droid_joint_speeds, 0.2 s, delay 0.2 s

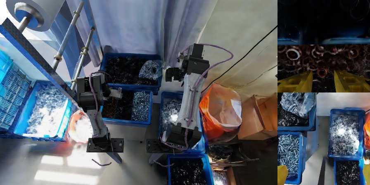R joints -13 78 97 -83 -6 -11, 276 -218 299, 45 1 -89, -2 -100 -2, 94. L joints 6 111 63 -48 13 101, 299 169 -11, -8 -22 -97, -100 7 6, 26. Camera -172 -11 926, 50 -1 -87, 1 -100 1

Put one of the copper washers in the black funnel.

[0.00, 0.00, 0.00, 0.00, 0.00, 0.00, 0.00, 0.01, 0.01, -0.02, 0.02, 0.00, 0.01, 0.73]
